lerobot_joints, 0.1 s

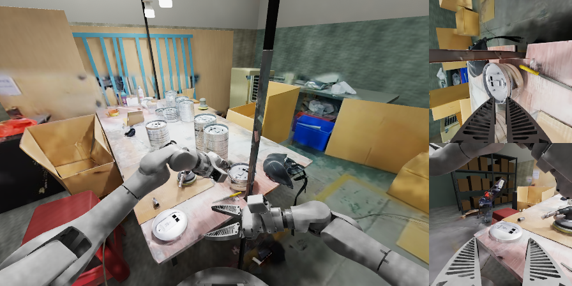R joints -69 -44 -29 -100 26 -1 50, 273 44 92, 18 94 -29, 98 -19 -1, 103. L joints 44 28 33 -99 55 -13 -53, 504 -21 133, 58 -51 -64, -38 52 -76, 22. Base. Camera -118 26 640, 87 1 -50, 0 -100 -1
{"right_j1.pos": -69.0, "right_j2.pos": -43.9, "right_j3.pos": -28.7, "right_j4.pos": -100.2, "right_j5.pos": 26.1, "right_j6.pos": -0.8, "right_j7.pos": 50.0, "right_grip.pos": 86, "left_j1.pos": 44.4, "left_j2.pos": 28.2, "left_j3.pos": 33.4, "left_j4.pos": -99.2, "left_j5.pos": 55.3, "left_j6.pos": -12.7, "left_j7.pos": -53.4, "left_grip.pos": 18, "forward.pos": 0.0, "left.pos": 0.0, "turn_left.pos": 0.0}

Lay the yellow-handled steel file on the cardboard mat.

{"right_j1.pos": -69.0, "right_j2.pos": -43.9, "right_j3.pos": -28.7, "right_j4.pos": -100.2, "right_j5.pos": 26.1, "right_j6.pos": -0.8, "right_j7.pos": 50.0, "right_grip.pos": 85, "left_j1.pos": 44.4, "left_j2.pos": 28.3, "left_j3.pos": 33.4, "left_j4.pos": -99.1, "left_j5.pos": 54.5, "left_j6.pos": -12.6, "left_j7.pos": -53.5, "left_grip.pos": 18, "forward.pos": -0.1, "left.pos": 0.1, "turn_left.pos": 0.0}
